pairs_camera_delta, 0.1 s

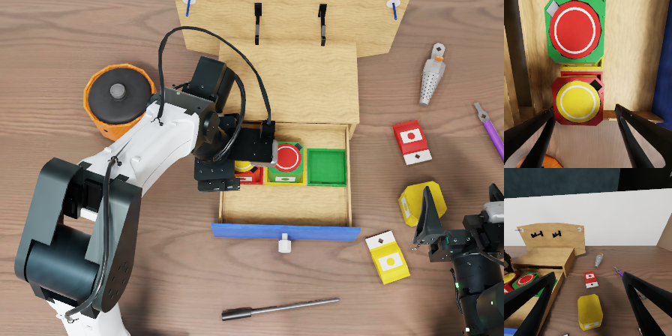R 293 37 751, -4 -91 42, 100 -4 2, 91. L -34 -8 918, 29 27 92, -2 96 -27, 80. Camera 915, -2 -35 -94

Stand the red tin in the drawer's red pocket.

R: position x=+0 y=+0 z=+0 rotation rx=+0.0 ry=-0.1 rz=+0.1 | L: position x=+8 y=-7 z=-2 rotation rx=+1.1 ry=+1.4 rz=+0.0 grip=+2
